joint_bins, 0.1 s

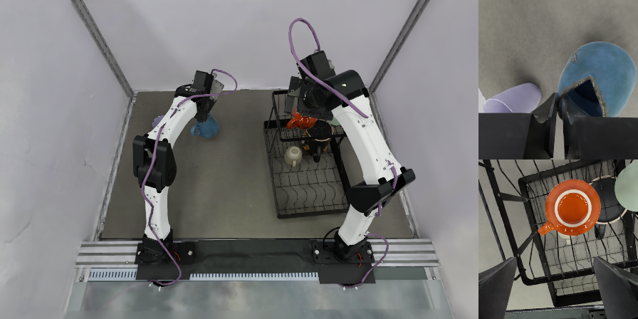R joints 27 102 128 -81 17 32, 361 -161 315, 60 -1 -80, -15 -98 -10, 84. L joints -17 122 111 -47 -14 20, 503 205 135, 56 8 -83, -43 -82 -37, 4. Camera -154 20 962, 48 3 -88, 0 -100 -3

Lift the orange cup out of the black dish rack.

127 129 129 129 129 128 255 128 129 127 130 127 128 0
